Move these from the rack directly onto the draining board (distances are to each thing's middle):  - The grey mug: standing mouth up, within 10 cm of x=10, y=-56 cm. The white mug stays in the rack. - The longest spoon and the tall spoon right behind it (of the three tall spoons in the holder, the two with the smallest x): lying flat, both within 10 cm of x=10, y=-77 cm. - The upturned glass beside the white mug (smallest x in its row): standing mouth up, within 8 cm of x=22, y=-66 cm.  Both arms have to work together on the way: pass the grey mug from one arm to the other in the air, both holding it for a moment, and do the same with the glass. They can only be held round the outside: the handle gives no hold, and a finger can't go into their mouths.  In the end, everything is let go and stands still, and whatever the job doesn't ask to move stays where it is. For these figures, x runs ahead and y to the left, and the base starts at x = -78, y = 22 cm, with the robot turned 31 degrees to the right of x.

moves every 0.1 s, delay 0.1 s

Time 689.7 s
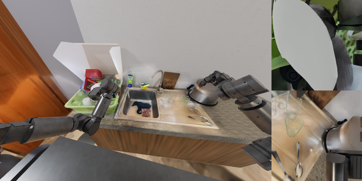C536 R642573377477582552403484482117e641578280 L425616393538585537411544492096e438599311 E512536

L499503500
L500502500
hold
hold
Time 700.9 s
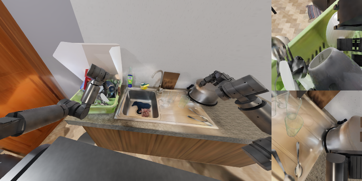C536 R642573377477582552403484482117e641578280 L418607387527587458408536515078e420585326 E512536

L497496498497500498490e493492504
hold
hold
hold
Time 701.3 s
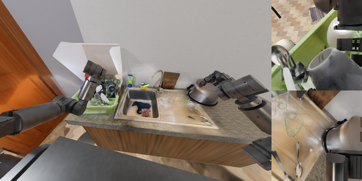C536 R642573377477582552403484482117e641578280 L416606386529584454409539514078e416581329 E512536

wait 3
L500498500e502499500
L501492501503497500490e508498500
L502484502506492500490e515496500
L501479501507490499490e521493499
L500475498507487499490e526492498
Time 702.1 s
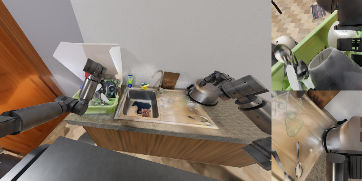C536 R642573377477582552403484482117e641578280 L416601386532586460408538509078e420580328 E512536

L499474494507485499490e529490496
L498474489507485499490e529490495
L497477484505484500490e529489494
L497481481503484500490e528488493
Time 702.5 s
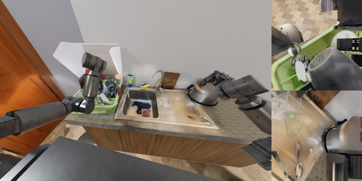C536 R642573377477582552403484482117e641578280 L416590383540589478408539492078e432576327 E512536

L497484480502486500490e525489492
L497487481501488500490e521490493
L498491485500491500490e515492495
L499495491500495500490e509495497
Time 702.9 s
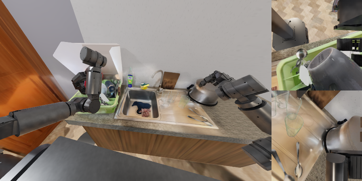C536 R642573377477582552403484482117e641578280 L414584375543589488412540475078e442572324 E512536

L499498497e503498499
hold
hold
hold
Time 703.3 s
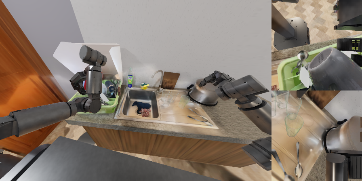C536 R642573377477582552403484482117e641578280 L414583373544589490412540473078e444571323 E512536

hold
L500500500500499501490e500501500
L497499501502499505490e500504499
L494498503503499509490e499509498
L493497505505499514490e497512497
L492494506507499518490e497516496
